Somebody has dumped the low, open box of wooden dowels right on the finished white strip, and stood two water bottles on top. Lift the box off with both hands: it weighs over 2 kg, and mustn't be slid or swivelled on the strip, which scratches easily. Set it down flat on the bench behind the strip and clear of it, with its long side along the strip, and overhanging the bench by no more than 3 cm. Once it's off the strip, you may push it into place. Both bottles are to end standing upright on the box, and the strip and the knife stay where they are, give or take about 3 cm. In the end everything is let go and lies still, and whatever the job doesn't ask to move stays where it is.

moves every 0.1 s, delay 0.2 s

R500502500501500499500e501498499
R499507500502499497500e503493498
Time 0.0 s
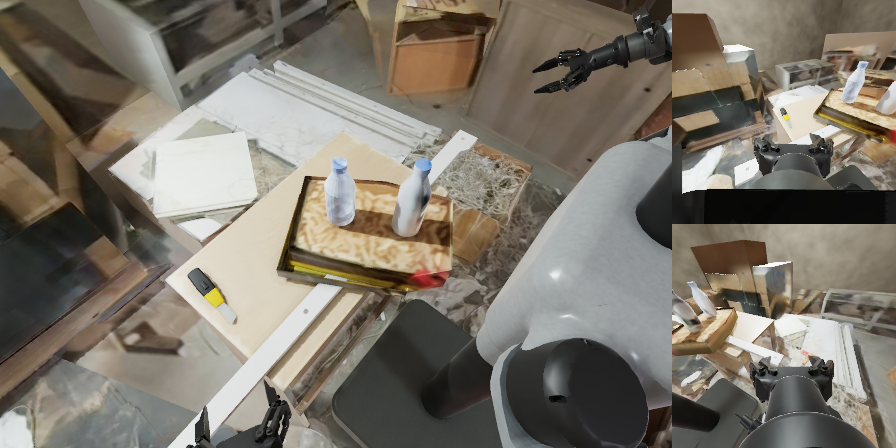C556 R628651463421559518523501597090e708626362 L462649274466558574591501541089e564618180

R498515499504498494500e505486495
R496522498507497491500e507478493
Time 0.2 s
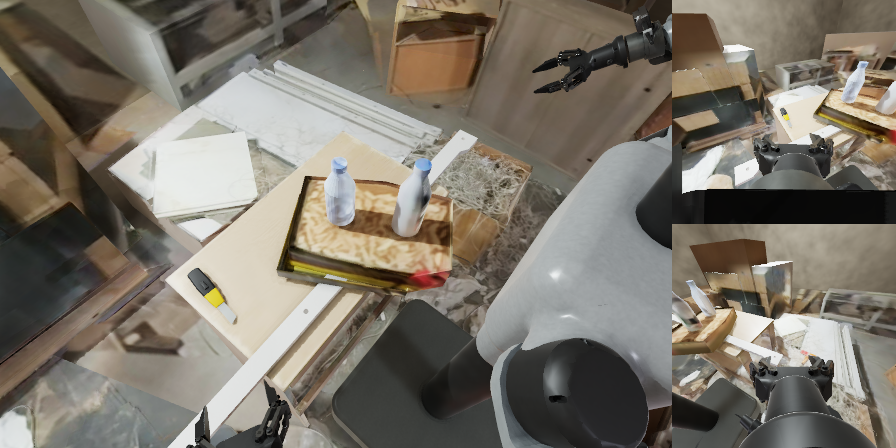C556 R628652464422560519523498597090e708625362 L462649274466558574591501541089e564618180

R494527494508496489500e509471491
R492530489508494489500e509465491
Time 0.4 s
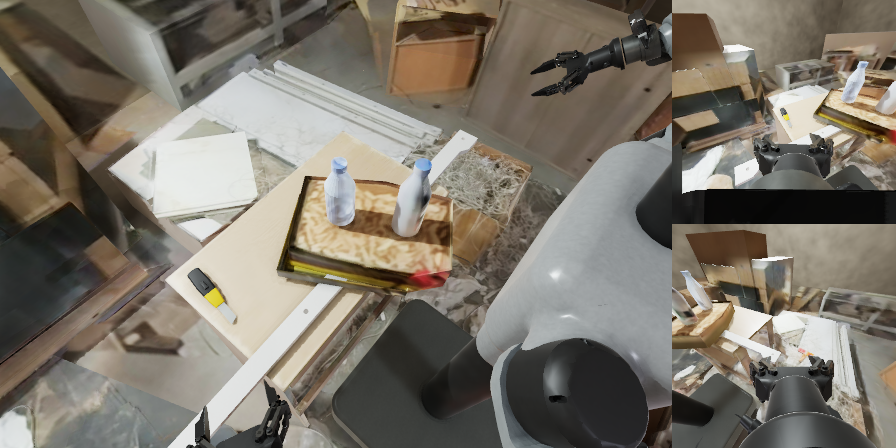C556 R627655465425563522521491597090e709621361 L462649274466558574591501541089e564618180

R488531484509492490500e508458492
R483532478509492491500e506453493
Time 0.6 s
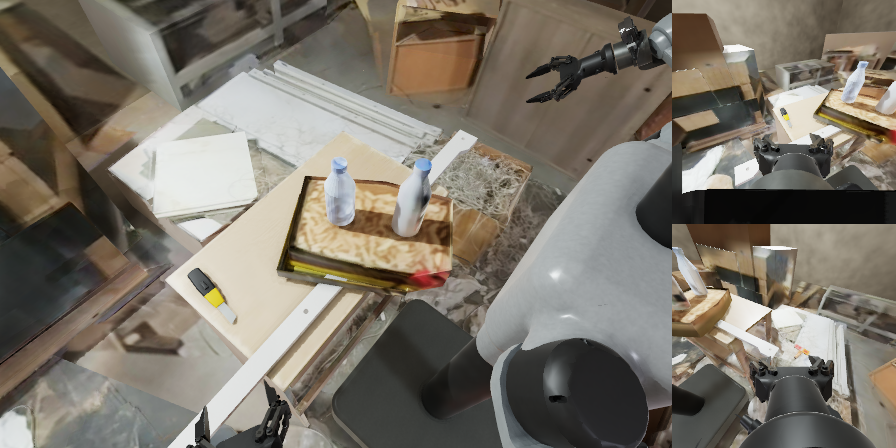C556 R625661464429567524517483597090e711615359 L462649274466558574591501541089e564618180

R479531469507491493500e504449495
R475528461506490497500e500446498
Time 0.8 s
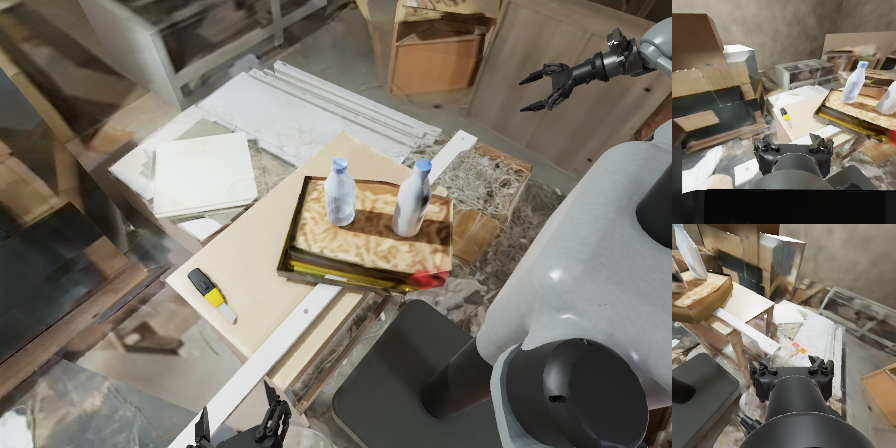C556 R622666461432568526510473596090e712606358 L462649274466558574591501541089e564618180

R473524456504491500500e496444501
R472521449501493502500e492444504
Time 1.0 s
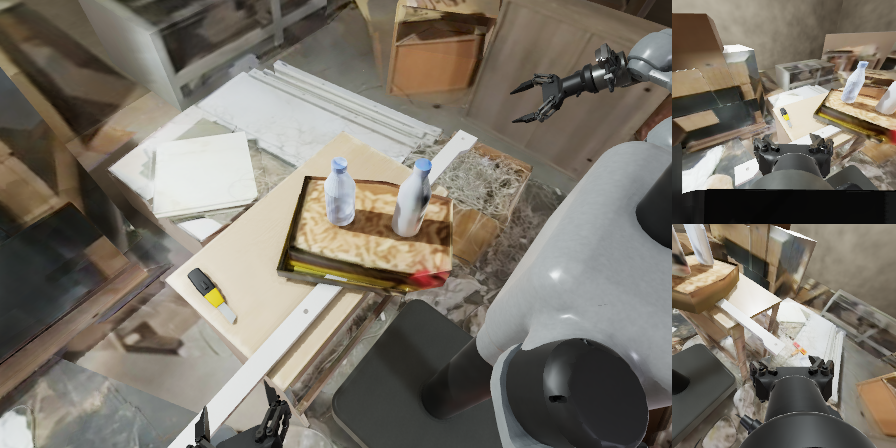C556 R616670455431567526503467594090e712595357 L462649274466558574591501541089e564618180

R472515446500495504500e489446507
R475510444497497506500e485449509
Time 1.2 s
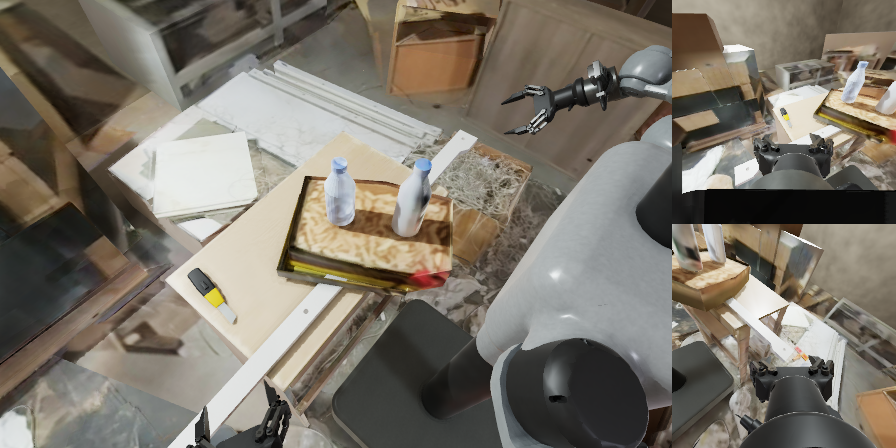C556 R609673447428565525500464593090e711585358 L462649274466558574591501541089e564618180

R478505446495499507500e483453511
R482501452495501508500e481458513
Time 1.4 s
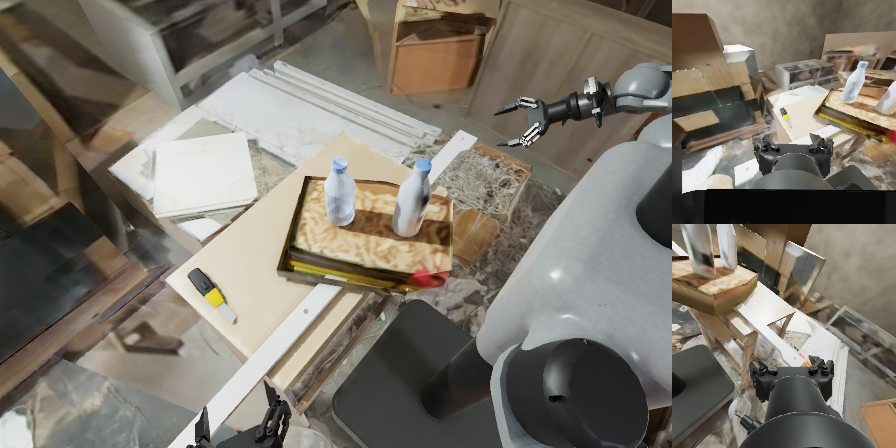C556 R603674436424560523499464593090e708575360 L462649274466558574591501541089e564618180

R486498459494503508500e481463514
R491497466493504506500e482469513
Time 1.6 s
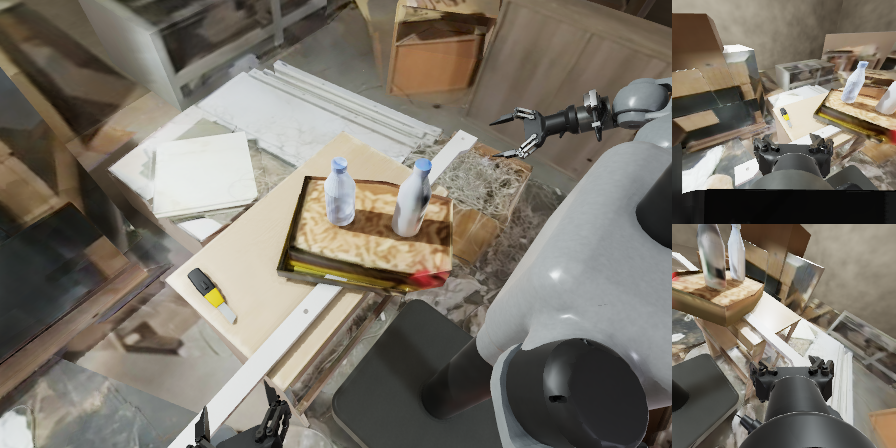C556 R598673428420555522502466594090e705566362 L462649274466558574591501541089e564618180

R494497474494505504500e484475511
R496497481496504503500e488482508
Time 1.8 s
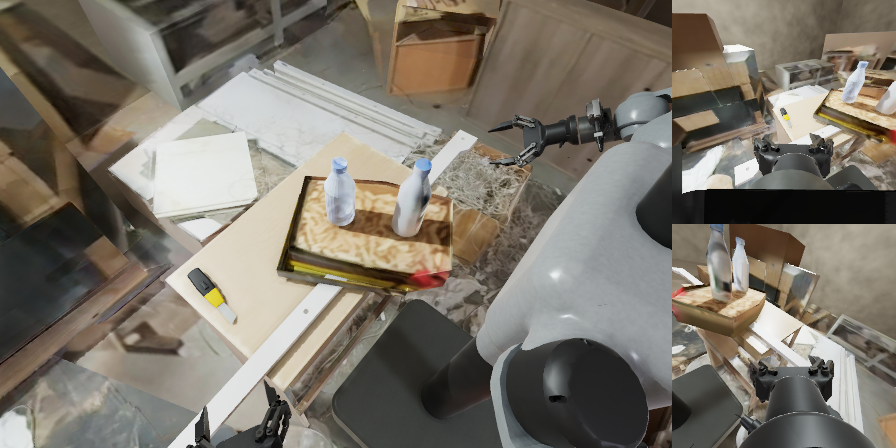C556 R596672421417552522507470595090e702560365 L462649274466558574591501541089e564618180

R498499487497502502500e492490505
R500500495e497496503
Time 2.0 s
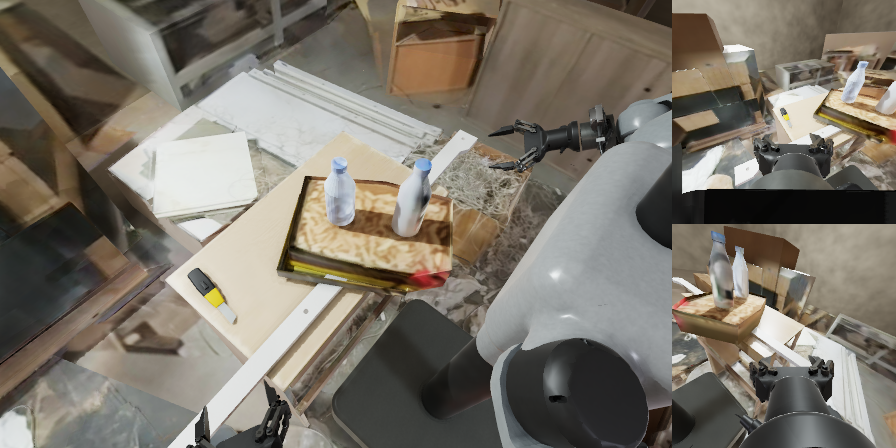C556 R595671418417550524511473596090e699557366 L462649274466558574591501541089e564618180

hold
hold
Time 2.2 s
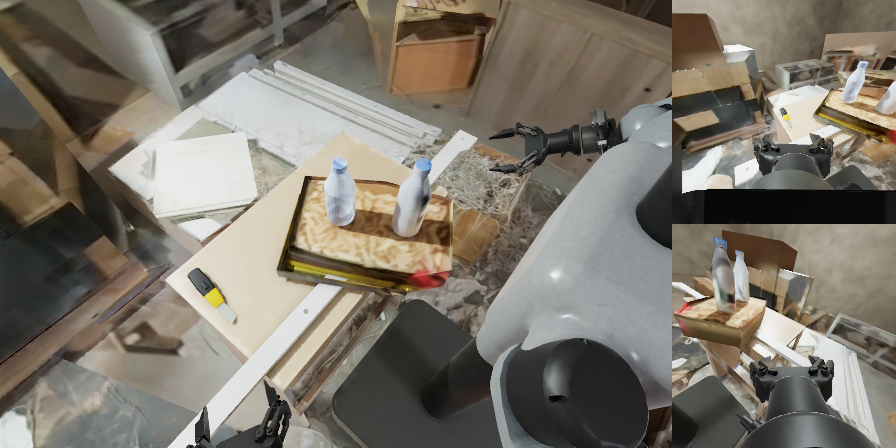C556 R595671417417550524512474596090e698555367 L462649274466558574591501541089e564618180

hold
hold
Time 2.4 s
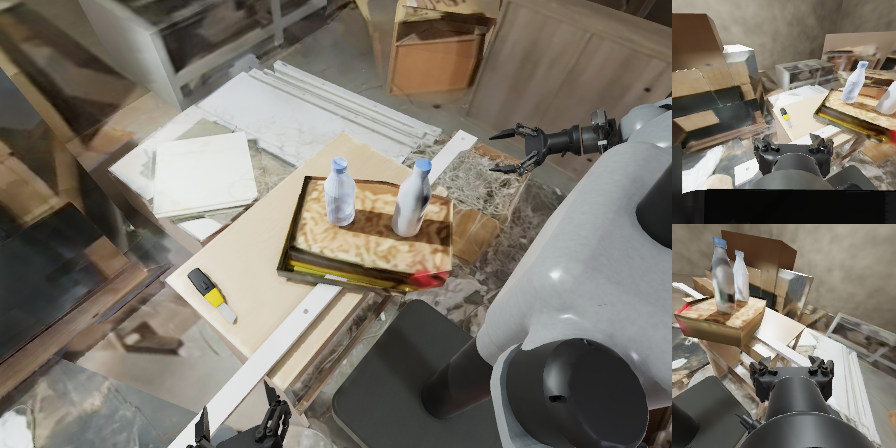C556 R595671416417550524512474596090e698555367 L462649274466558574591501541089e564618180

R499502498e500501502
R497506497e500504508
R493513494499500501500e500509518
R490520491e499515527
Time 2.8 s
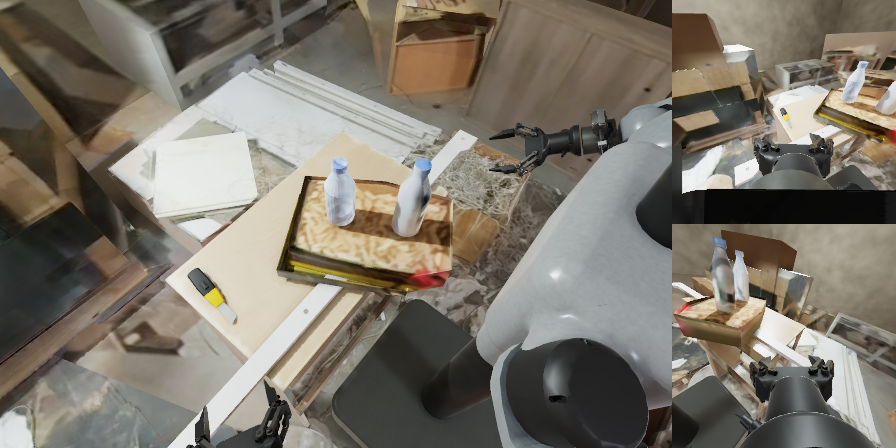C556 R595671416417550524512474596090e698556369 L462649274466558574591501541089e564618180

R487525486498500502500e498520534
R485529482497500502500e496526540
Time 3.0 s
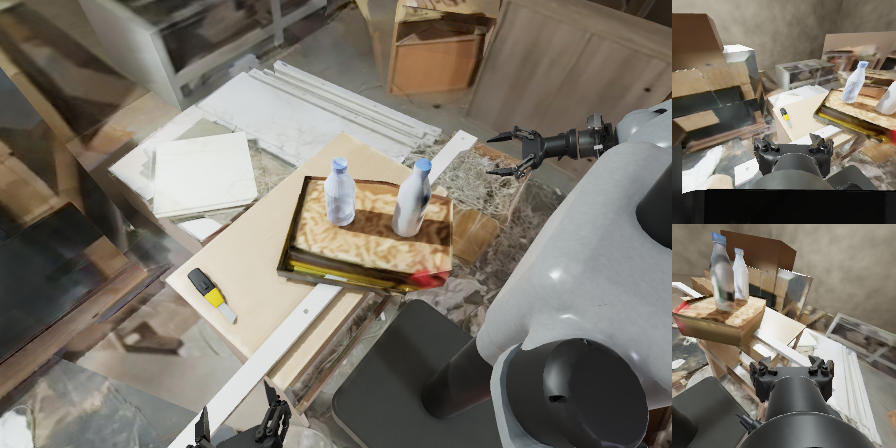C556 R593675415416549524513474596090e698558373 L462649274466558574591501541089e564618180

R482531475496499503500e493531544
R481531470497498504500e490536546
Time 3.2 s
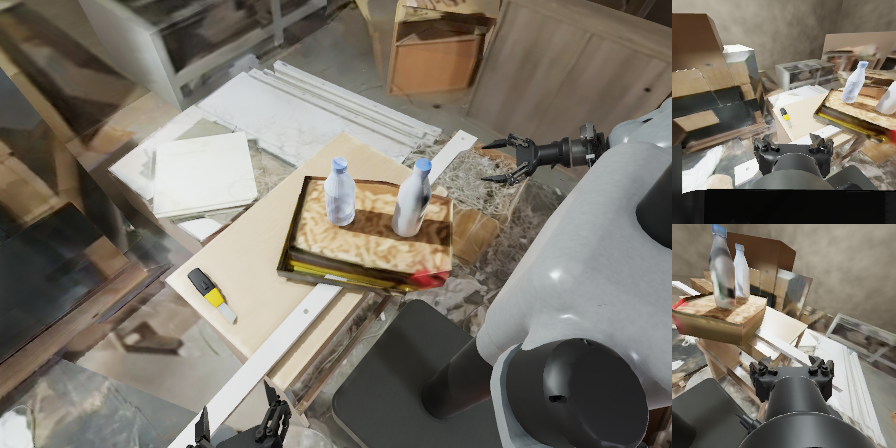C556 R591678413416548525514475596090e697562378 L462649274466558574591501541089e564618180

R479530464496498504500e486541547
R479528459495498505500e483545545
